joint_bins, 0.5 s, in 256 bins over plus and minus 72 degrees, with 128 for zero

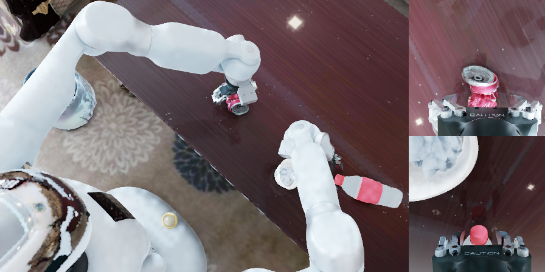R joints -154 -65 82 69 -8 -34 -62, 586 -328 515, 24 -53 -82, 91 40 0, 58. L joints -24 -75 85 -61 -15 16 60, 557 73 506, 0 -1 -100, -88 47 0, 92. Camera 177 -161 1765, 18 17 -97, 69 -72 0

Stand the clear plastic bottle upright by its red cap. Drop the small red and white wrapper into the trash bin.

128 128 128 128 128 128 128 54 128 128 128 128 128 127 128 65
